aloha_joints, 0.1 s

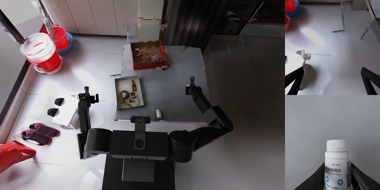R joints -44 54 58 -83 -69 -20 50, 526 -381 73, 50 3 -87, 6 -100 0, 38. L joints 2 -23 20 102 26 -13 -59, 432 408 100, 78 3 -62, 2 -100 -3, 99. Camera -160 -11 1255, 47 1 -88, 4 -100 1
[0.028, -0.402, 0.351, 1.774, 0.448, -0.226, -1.024, 0.99, -0.773, 0.937, 1.007, -1.444, -1.204, -0.348, 0.875, 0.38]

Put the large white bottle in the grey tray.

[0.028, -0.402, 0.351, 1.774, 0.448, -0.226, -1.024, 0.99, -0.779, 0.935, 1.005, -1.447, -1.205, -0.343, 0.881, 0.00]
